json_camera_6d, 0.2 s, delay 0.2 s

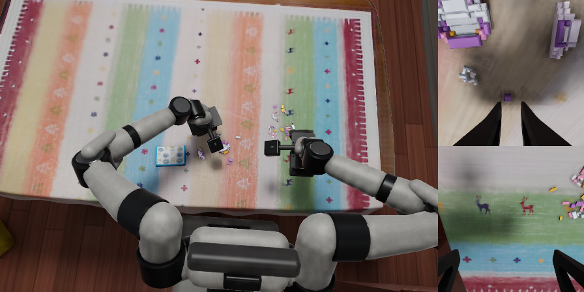R 236 37 1124, 0 29 96, 6 -95 29, 89. L -48 -53 1261, -1 30 95, -92 38 -13, 18. Camera 1221, 0 -29 -96
{"right": {"position": [0.236, 0.037, 1.124], "rotation": [-0.998, -0.055, 0.018, 0.058, -0.954, 0.293], "gripper": 0.089}, "left": {"position": [-0.048, -0.053, 1.261], "rotation": [0.398, 0.875, -0.275, -0.917, 0.378, -0.128], "gripper": 0.018}}

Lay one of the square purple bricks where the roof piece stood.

{"right": {"position": [0.236, 0.037, 1.124], "rotation": [-0.998, -0.055, 0.018, 0.058, -0.954, 0.293], "gripper": 0.089}, "left": {"position": [-0.047, -0.057, 1.263], "rotation": [0.395, 0.881, -0.260, -0.919, 0.378, -0.116], "gripper": 0.018}}
